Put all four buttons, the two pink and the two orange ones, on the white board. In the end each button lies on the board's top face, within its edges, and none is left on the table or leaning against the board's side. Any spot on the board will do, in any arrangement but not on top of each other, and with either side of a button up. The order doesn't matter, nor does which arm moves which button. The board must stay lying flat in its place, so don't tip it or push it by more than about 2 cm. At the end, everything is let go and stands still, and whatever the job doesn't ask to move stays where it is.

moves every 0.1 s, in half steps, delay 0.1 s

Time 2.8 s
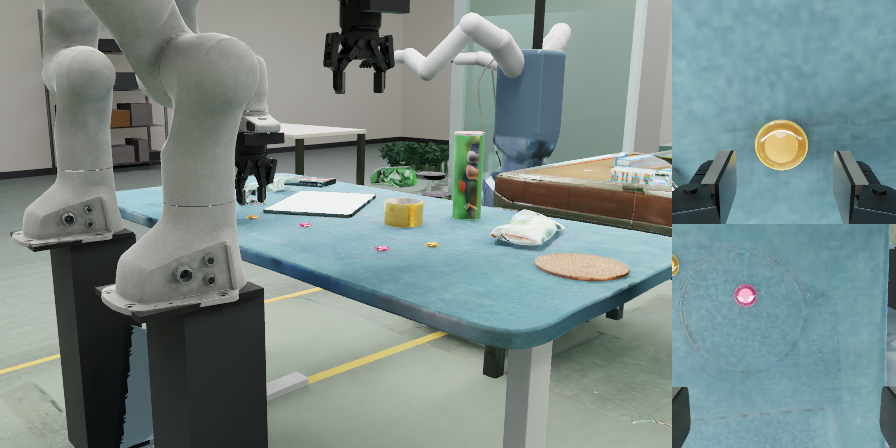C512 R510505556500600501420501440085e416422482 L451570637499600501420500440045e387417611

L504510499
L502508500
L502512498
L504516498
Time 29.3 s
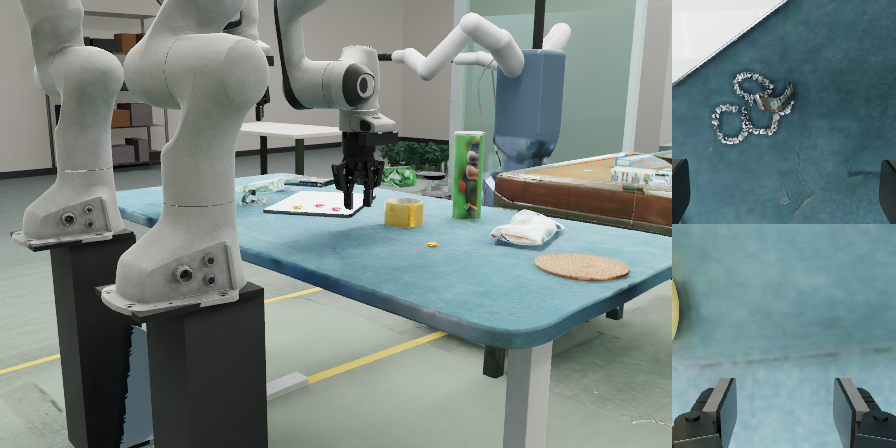C512 R513567612500600500420500440045e469426539 L443526676500600500420500440085e365414600

R520502455
R536500431
R522498455
R518498465
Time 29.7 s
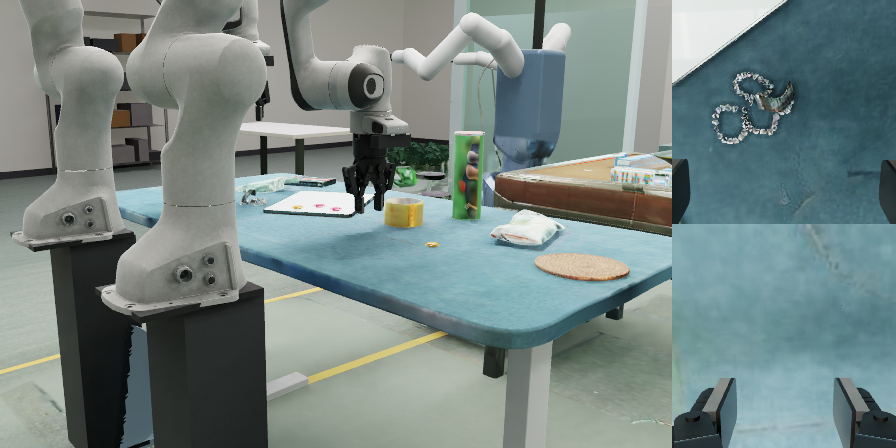C512 R519567602500600500420500440045e470424535 L443526676500600500420500440085e365414600

R525500459
R542502434
R527500456
R520502467
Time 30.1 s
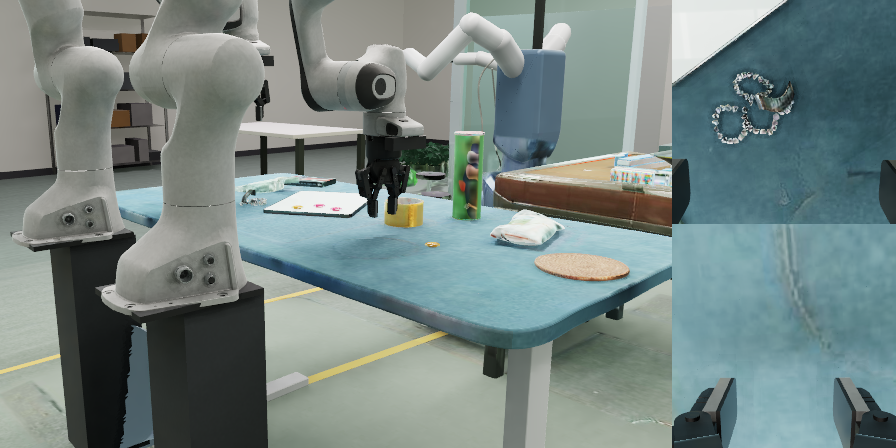C512 R525567593500600500420500440045e471423532 L443526676500600500420500440085e365414600

R527502462
R547504440
R531502460
R524502471
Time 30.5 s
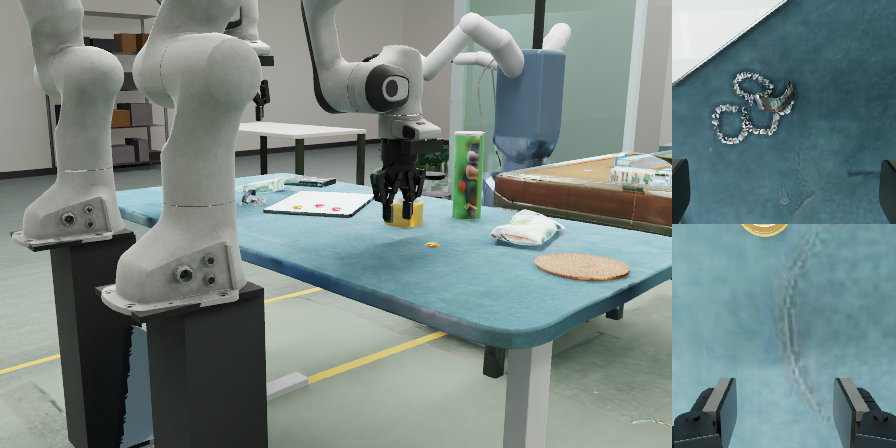C512 R532568584500600500420500440045e473423529 L443526676500600500420500440085e365414600

R532506466
R550508447
R545512454
R529510474
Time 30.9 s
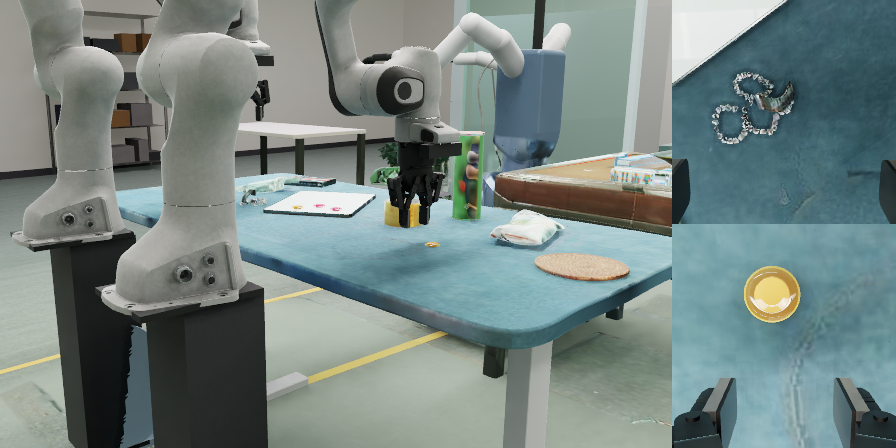C512 R540569575500600500420500440045e476424528 L443526676500600500420500440085e365414600

R524508481
R516504486
R513506488
R509508491
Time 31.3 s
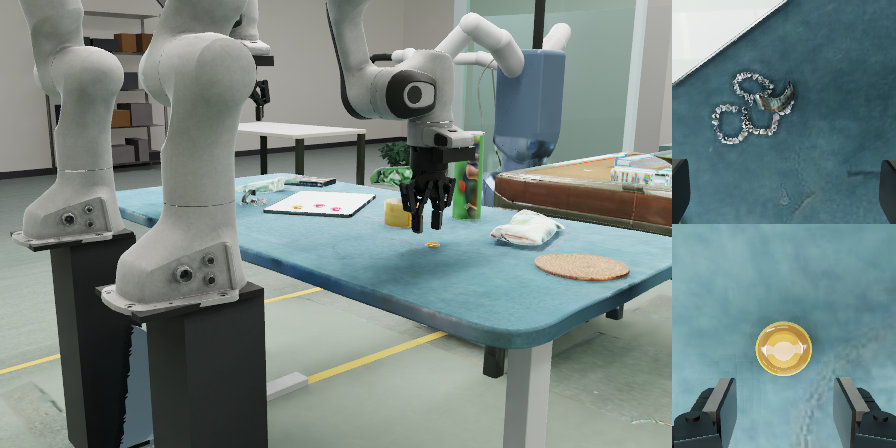C512 R545571571500600500420500440045e478425527 L443526676500600500420500440085e365414600

R513510488
R513508490
R507504495
R506506497
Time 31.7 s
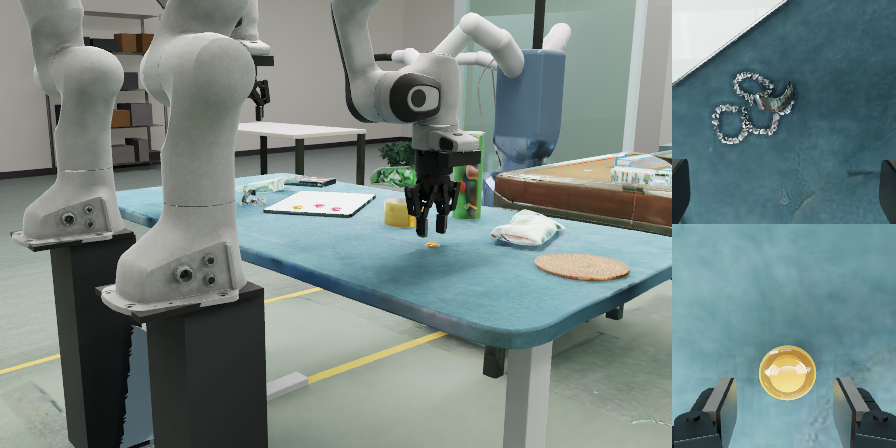C512 R547572569500600500420500440045e480426527 L443526676500600500420500440085e365414600

R505510495
R505514495
R504510498
R502504498
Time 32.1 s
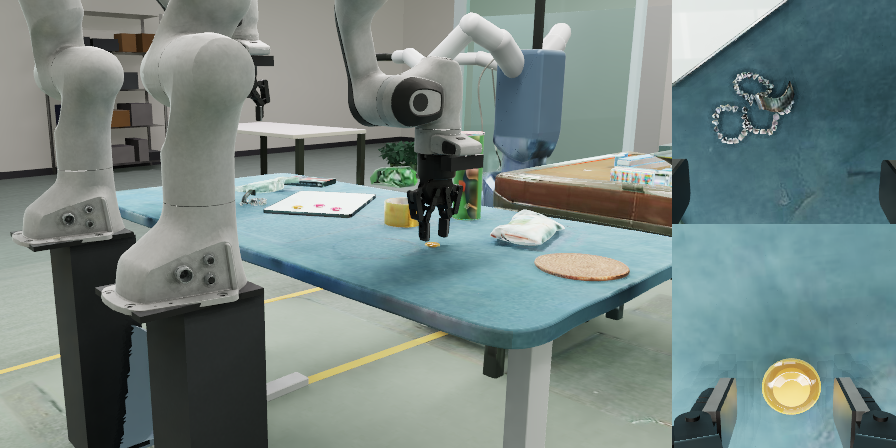C512 R548574568500600500420500440045e482427528 L443526676500600500420500440085e365414600

hold
hold
hold
hold
R498506498
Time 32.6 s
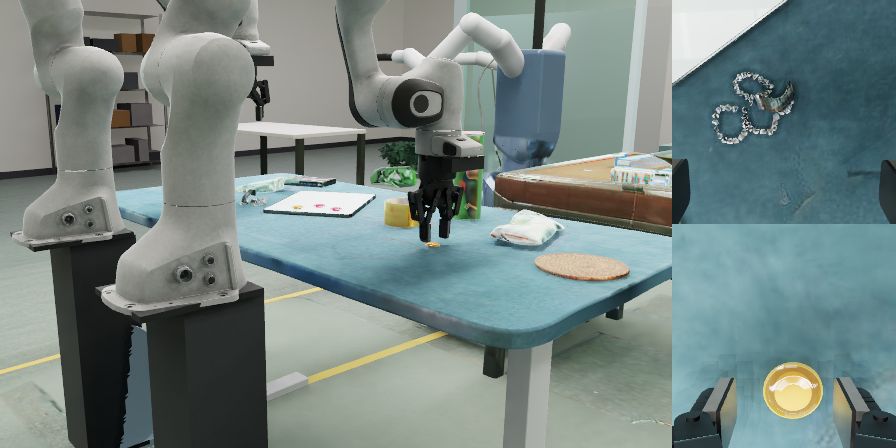C512 R548574568500600500420500440045e482427528 L443526676500600500420500440085e365414600

R496510497
R496514499
R498512500
R498512500
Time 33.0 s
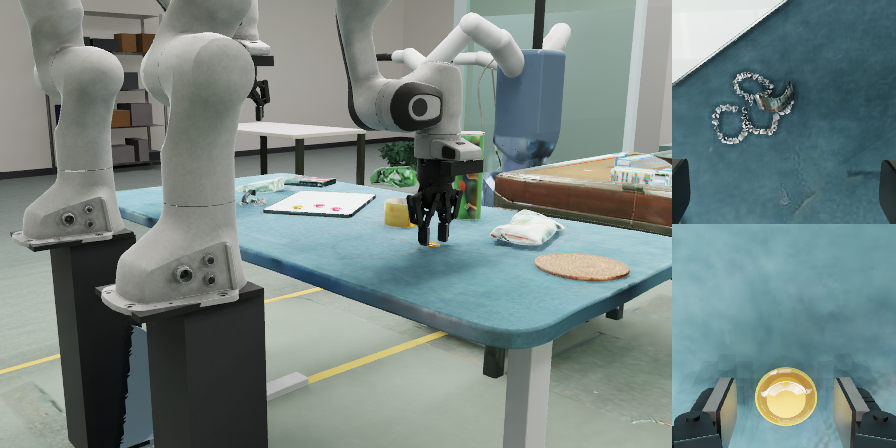C512 R548576568500600500420500440045e483428529 L443526676500600500420500440085e365414600

R500512500
R500514502
R500514502
R500500500
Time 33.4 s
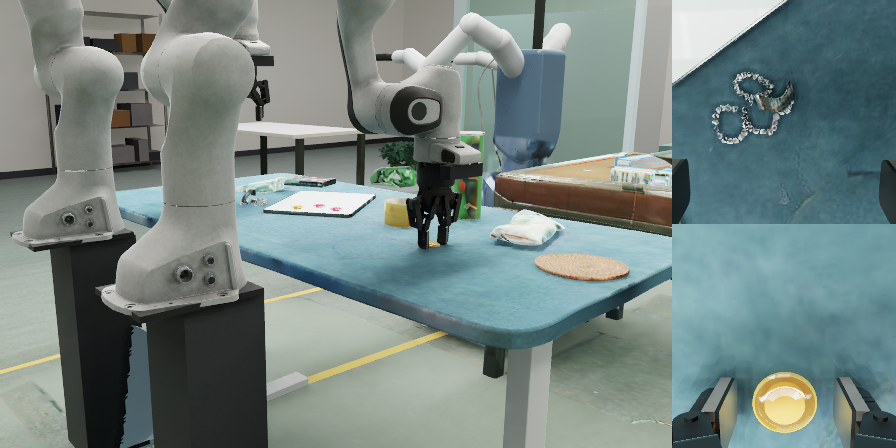C512 R548578568500600500420500440045e484428529 L443526676500600500420500440085e365414600

hold
R500498500
hold
R498496500500500500460
R498494500500500500460
R498494500500500500460
R498498500500500500468
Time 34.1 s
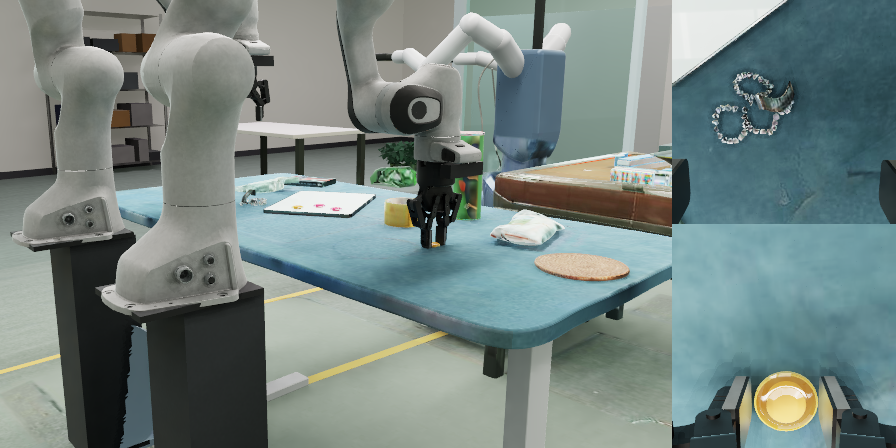C512 R548577568500600500420500440030e483428529 L443526676500600500420500440085e365414600

R498500500500500500473
R498500500500500500473
R500500500500500500473
hold
R500486500
R500470500
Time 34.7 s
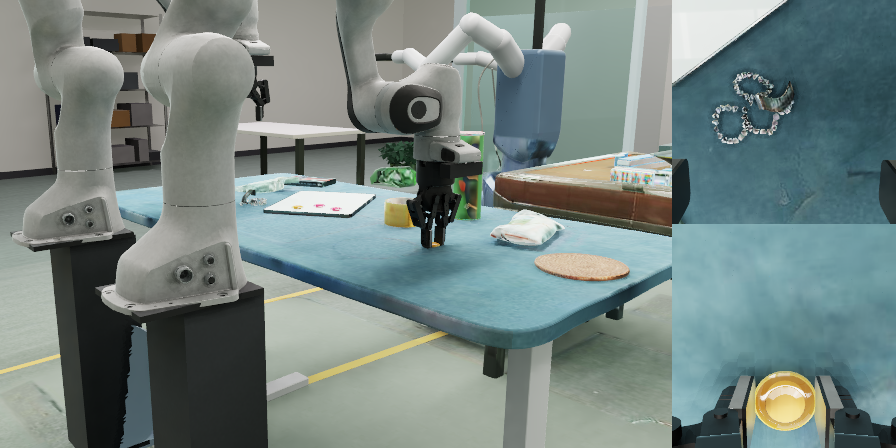C512 R548577568500600501420500440027e483427529 L443526676500600500420500440085e365414600

R478462517
R458466536
R464484531
R470492530
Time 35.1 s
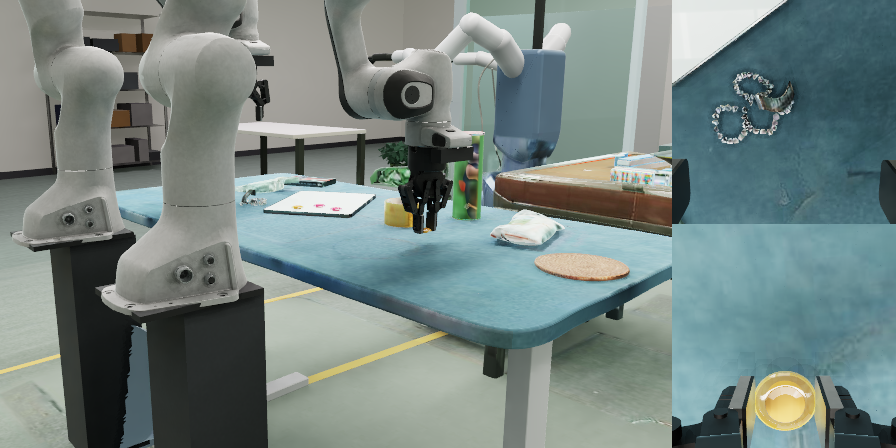C512 R542570573500600501420501439027e477424527 L443526676500600500420500440085e365414600

R468492532
R450490553
R464492535
R475496527
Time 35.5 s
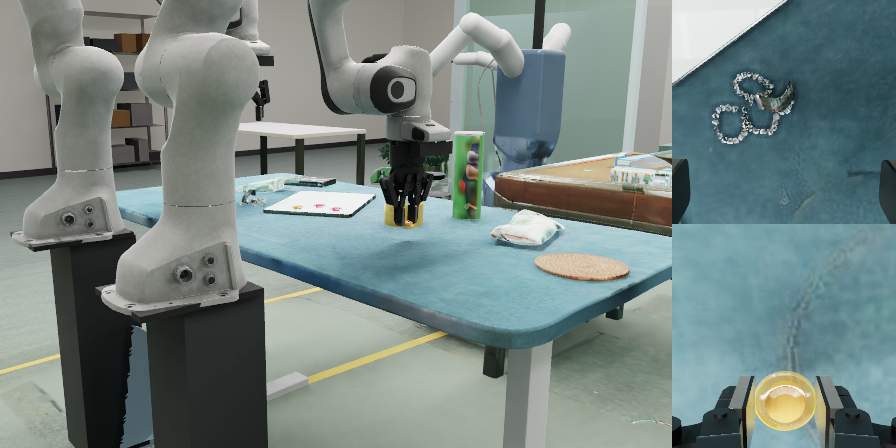C512 R534568581500600501420501439027e473423529 L443526676500600500420500440085e365414600

R472496536
R453494560
R471496538
R481496529
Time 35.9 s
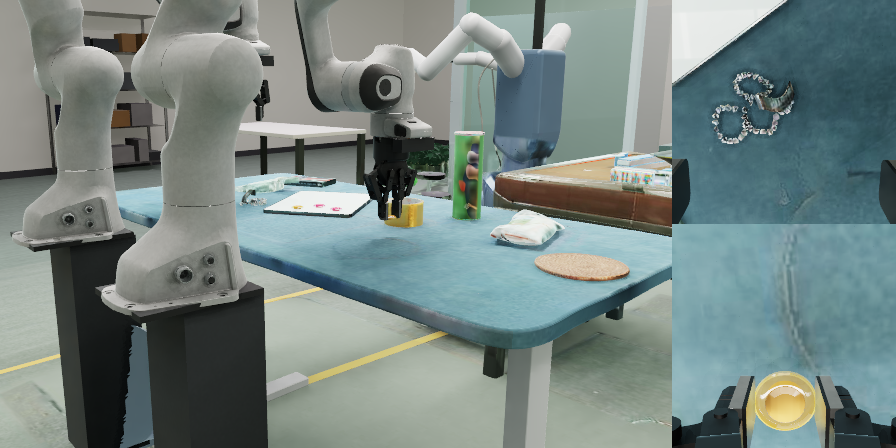C512 R527567590500600501420501439027e471423531 L443526676500600500420500440085e365414600

R479496539
R458496566
R473500542
R486502532
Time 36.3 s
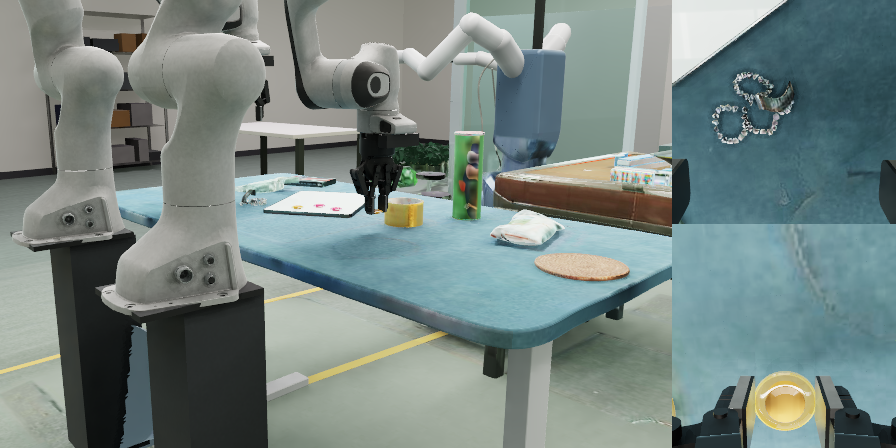C512 R521566599500600501420501439027e470423533 L443526676500600500420500440085e365414600

R483500542
R464500569
R475500543
R488502534
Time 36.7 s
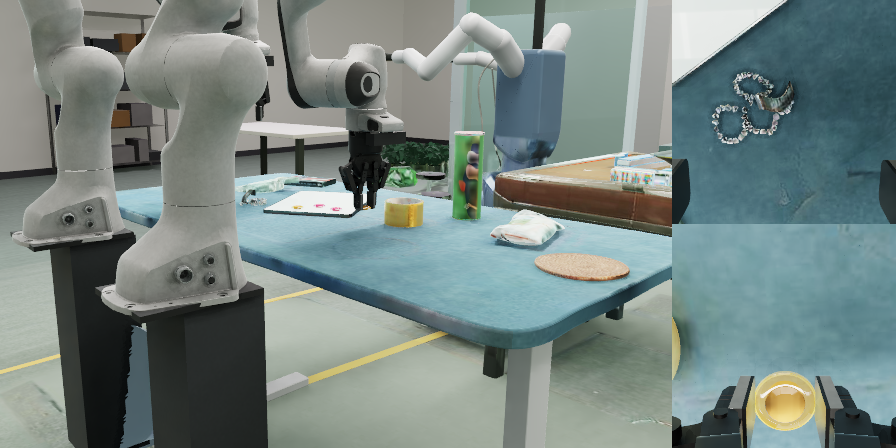C512 R515566609500600501420501439027e469425537 L443526676500600500420500440085e365414600

R488500546
R471502572
R481502545
R495502537
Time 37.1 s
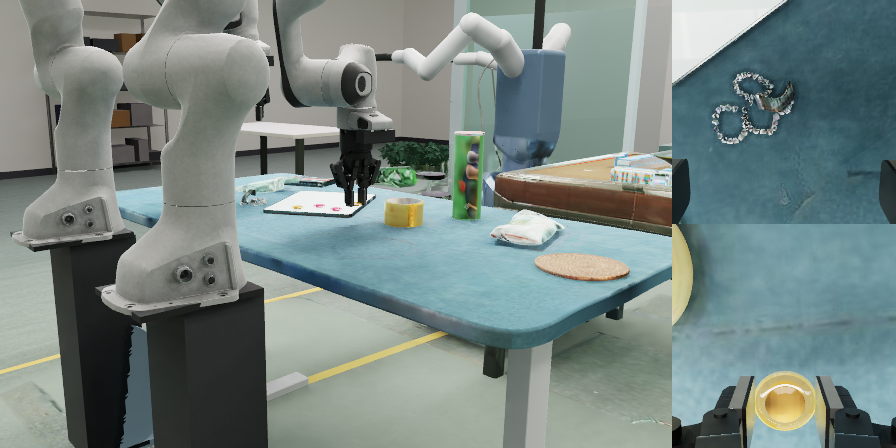C512 R511566620500600501420501439027e469427542 L443526676500600500420500440085e365414600

R494502547
R479502575
R484504546
R497504539
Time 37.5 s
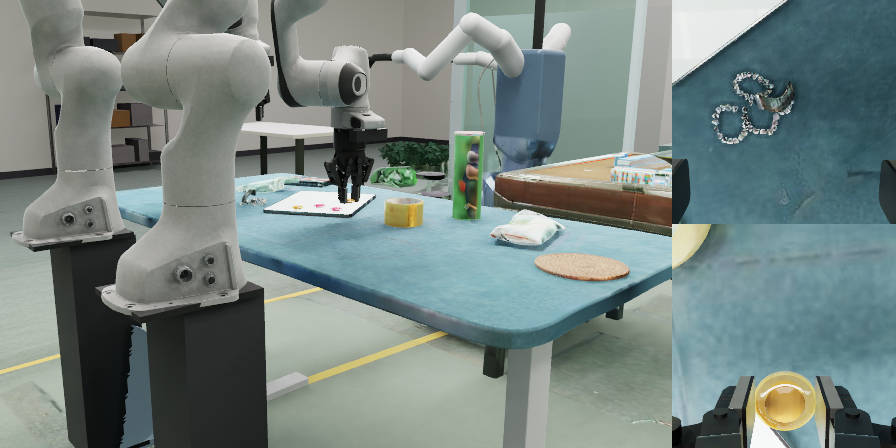C512 R508566630500600501420500439027e470431547 L443526676500600500420500440085e365414600

R498504549
R488506576
R490506548
R501506540
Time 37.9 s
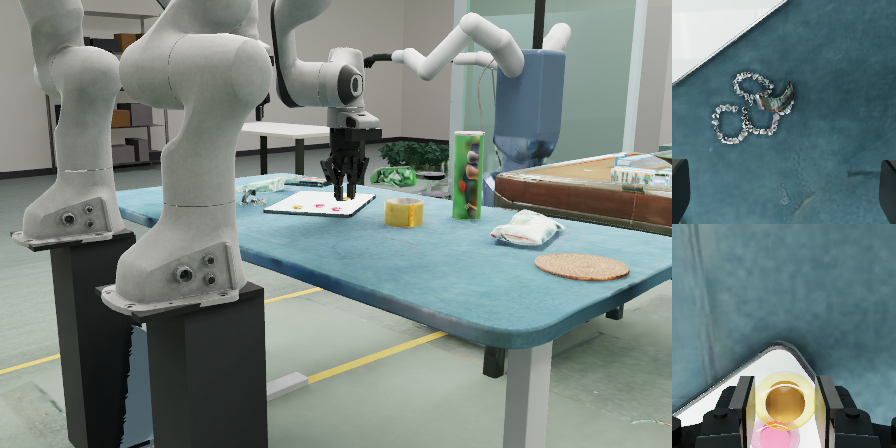C512 R506567641500600501420500439027e471435553 L443526676500600500420500440085e365414600

R504506550
R497508569
R496512561
R504510544
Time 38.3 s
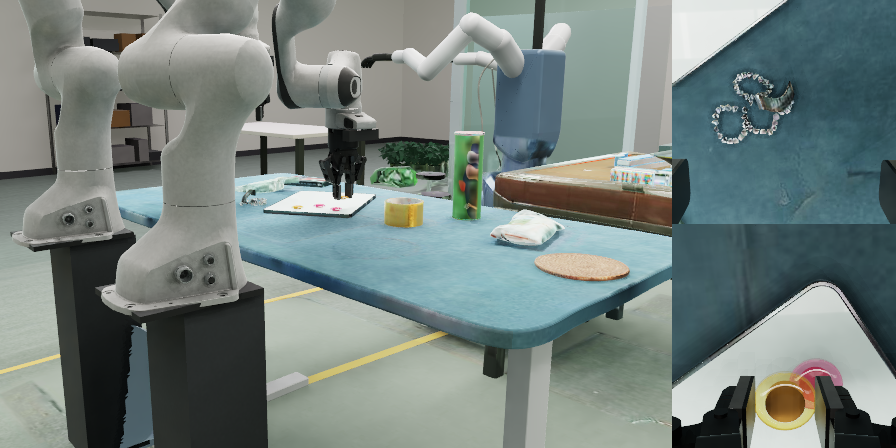C512 R505568652500600501420500440027e471441559 L443526676500600500420500440085e365414600

R507510535
R503506520
R500508516
R504508516
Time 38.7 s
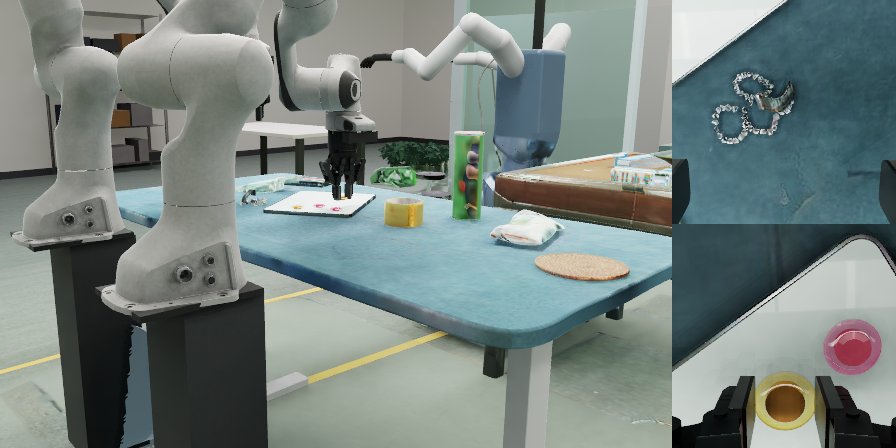C512 R505570658500600501420500440027e472445563 L443526676500600500420500440085e365414600

R505510520
R504510516
R503504506
R502508504
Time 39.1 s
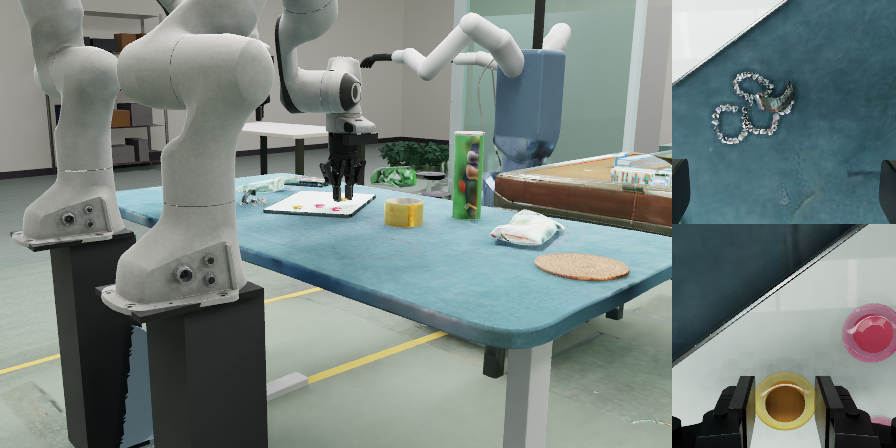C512 R506571661500600501420500440027e473448565 L443526676500600500420500440085e365414600

R503512506
R503516510
R503510508
R502504502498500500518
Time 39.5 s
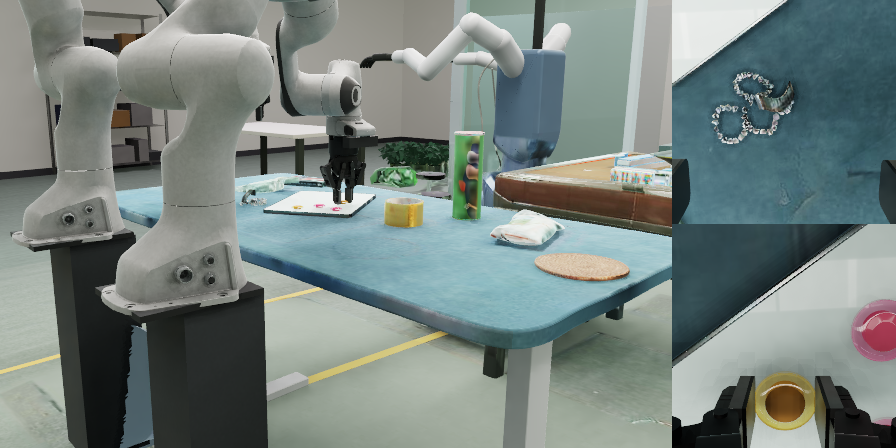C512 R506573662500600501420500440027e473450566 L443526676500600500420500440085e365414600

R502502500498500500518
R502502500500500500518
R502504502500500500511
hold
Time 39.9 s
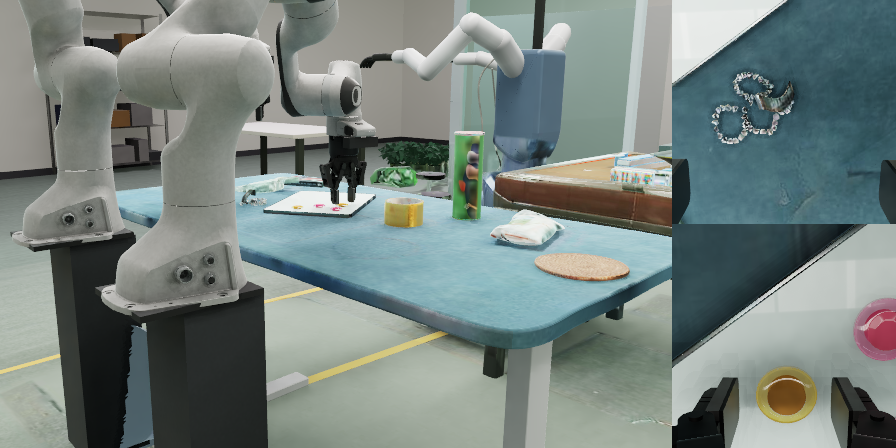C512 R506574663500600500420500440044e473450566 L443526676500600500420500440085e365414600

hold
hold
hold
hold
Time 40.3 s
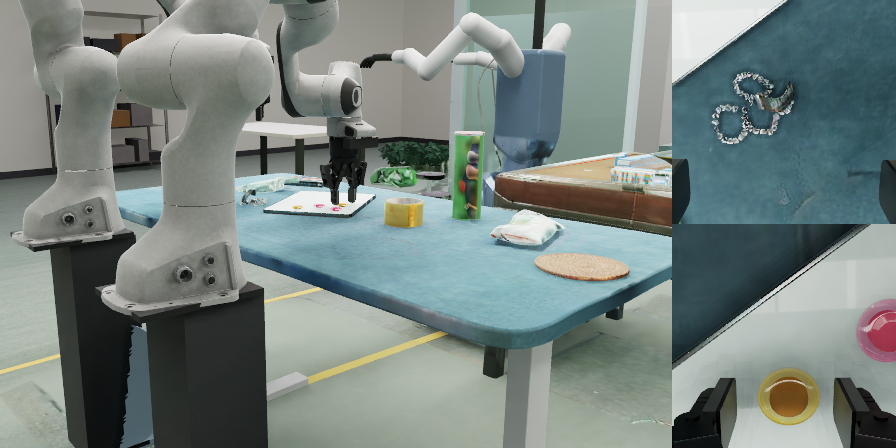C512 R506574663500600500420500440045e473450566 L443526676500600500420500440085e365414600

R500474500
R498450498
R493412495500500500540
R489398491500500500540
R486394488500500500537
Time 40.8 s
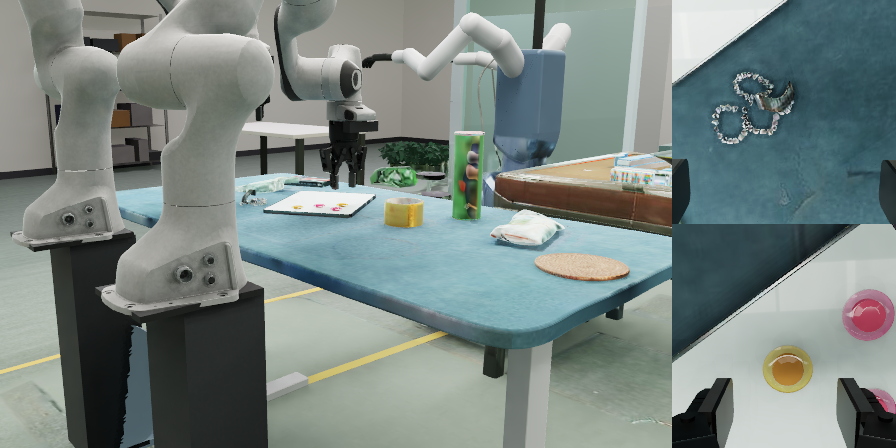C512 R506561663500600500420500440052e471445562 L443526676500600500420500440085e365414600

R486398488500500500528
R489412489500500500519
R493422493498500502510
R498462496
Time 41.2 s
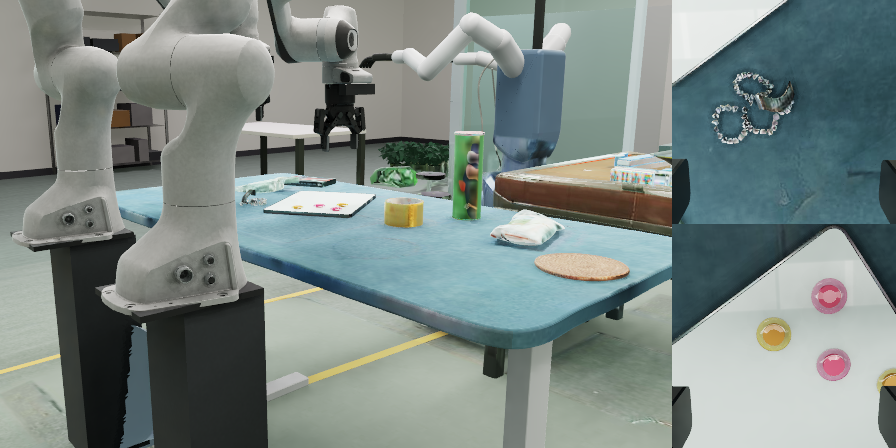C512 R503540661500600500420500440084e467436555 L443526676500600500420500440085e365414600

R500490500
R500510498
R500504500
hold
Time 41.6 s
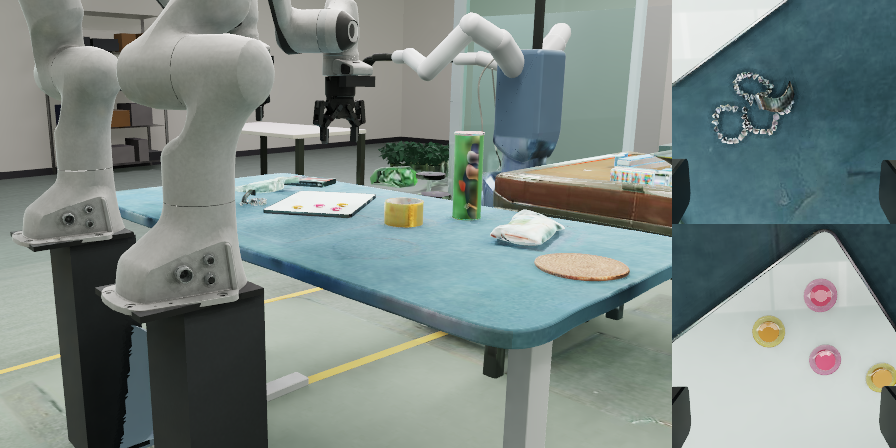C512 R503538661499600499420499440085e467435554 L443526676500600500420500440085e365414600

hold
hold
hold
hold
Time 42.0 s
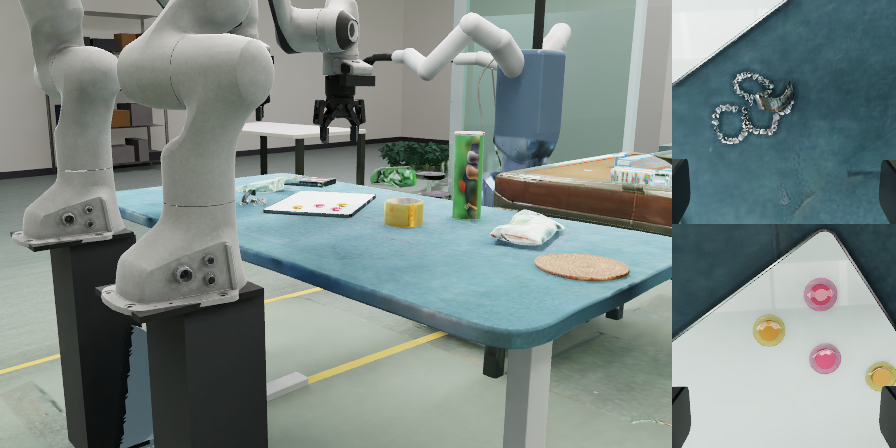C512 R503537661499600500420499440085e467434554 L443526676500600500420500440085e365414600

hold
hold
hold
hold
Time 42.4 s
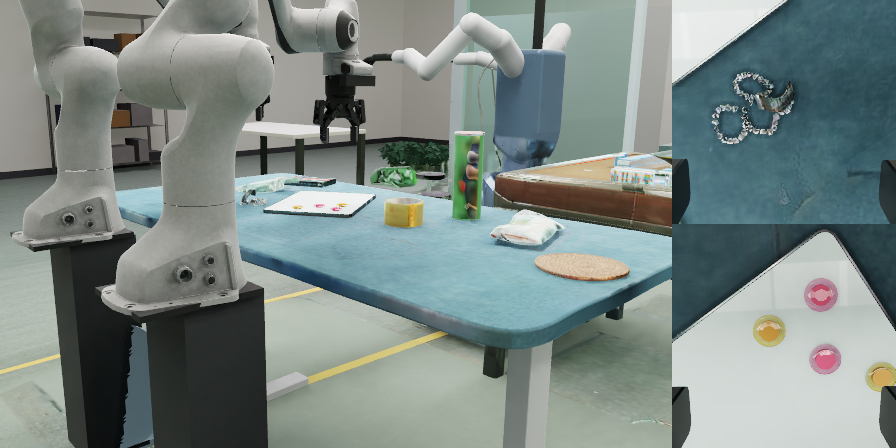C512 R503537661499600500420499440085e467434554 L443526676500600500420500440085e365414600

hold
hold
hold
hold
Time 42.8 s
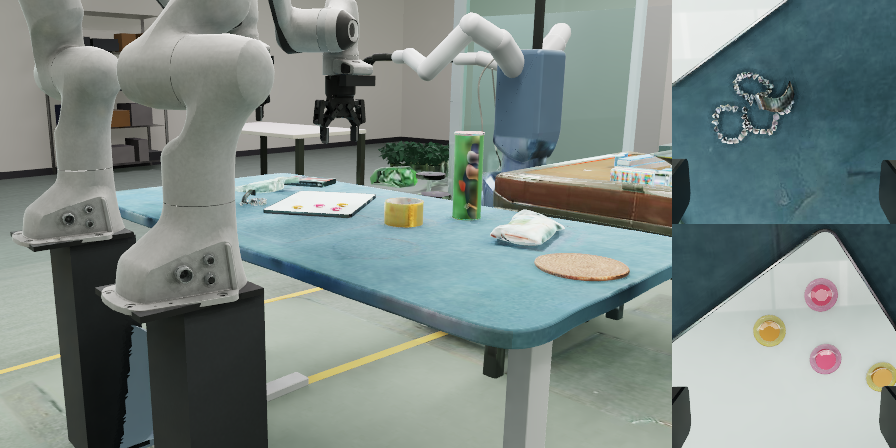C512 R503537661499600500420499440085e467434554 L443526676500600500420500440085e365414600

hold
hold
hold
hold
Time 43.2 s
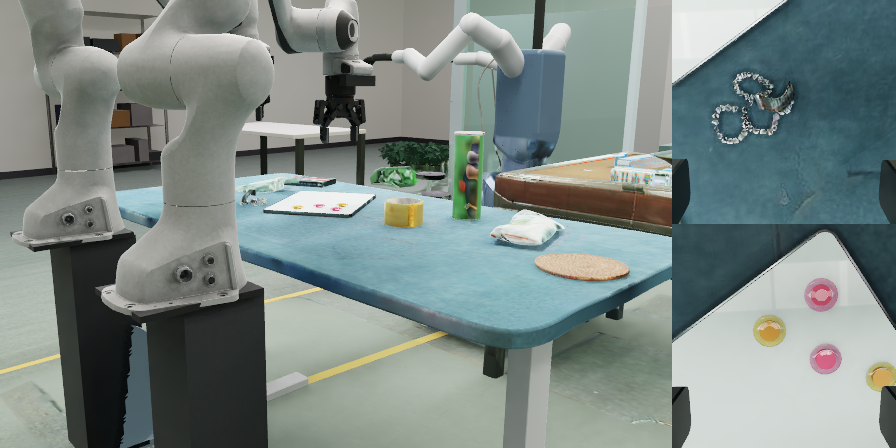C512 R503537661499600500420499440085e467434554 L443526676500600500420500440085e365414600

done
